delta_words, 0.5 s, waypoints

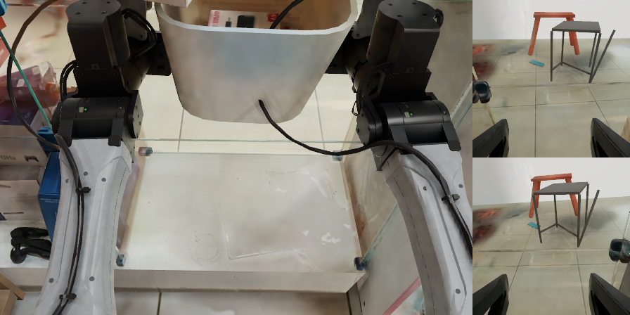R 165 351 529, -7 13 99, 99 9 6, 64. L -134 360 537, 11 15 98, 99 -2 -10, 64. Camera 809, 0 79 62, 100 0 0

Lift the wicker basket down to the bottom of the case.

R left 36 up 16 near 7 ccw 5 open 1 L right 31 up 20 near 8 cw 5 open 2
